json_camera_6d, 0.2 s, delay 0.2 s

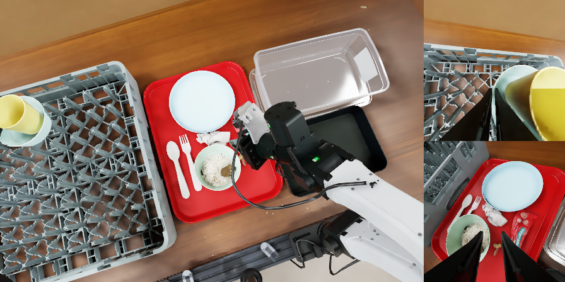R 63 -3 667, -59 -13 79, 67 -64 39, 31. L -486 -37 620, 5 -48 88, 93 -30 -21, 7. Camera 751, -1 -22 -97
{"right": {"position": [0.063, -0.003, 0.667], "rotation": [-0.453, -0.760, -0.467, 0.665, -0.636, 0.390], "gripper": 0.031}, "left": {"position": [-0.486, -0.037, 0.620], "rotation": [-0.361, -0.828, -0.429, 0.931, -0.296, -0.213], "gripper": 0.007}}

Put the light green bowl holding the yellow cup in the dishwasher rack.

{"right": {"position": [0.048, 0.016, 0.697], "rotation": [-0.458, -0.759, -0.464, 0.663, -0.639, 0.390], "gripper": 0.031}, "left": {"position": [-0.482, -0.027, 0.636], "rotation": [-0.367, -0.825, -0.431, 0.929, -0.298, -0.220], "gripper": 0.000}}
